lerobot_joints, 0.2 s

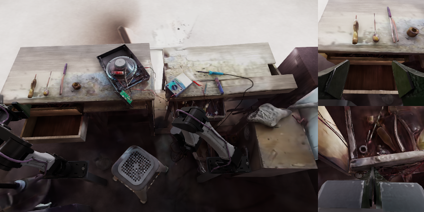R joints 55 147 32 78 58 32, 290 -215 -109, 94 -14 -32, -14 -99 1, 0. L joints 60 84 37 20 56 22, 290 634 143, 97 2 -25, 2 -100 2, 87. Camera -152 -49 933, 47 -2 -88, -3 -100 0
{"right_j1.pos": 55.4, "right_j2.pos": 147.2, "right_j3.pos": 31.9, "right_j4.pos": 77.8, "right_j5.pos": 58.2, "right_j6.pos": 32.4, "right_grip.pos": 0, "left_j1.pos": 59.5, "left_j2.pos": 83.6, "left_j3.pos": 36.9, "left_j4.pos": 20.0, "left_j5.pos": 55.7, "left_j6.pos": 21.7, "left_grip.pos": 99}

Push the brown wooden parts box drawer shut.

{"right_j1.pos": 54.2, "right_j2.pos": 149.1, "right_j3.pos": 32.6, "right_j4.pos": 80.5, "right_j5.pos": 60.9, "right_j6.pos": 31.3, "right_grip.pos": 0, "left_j1.pos": 59.5, "left_j2.pos": 83.6, "left_j3.pos": 36.9, "left_j4.pos": 20.0, "left_j5.pos": 55.7, "left_j6.pos": 21.7, "left_grip.pos": 99}
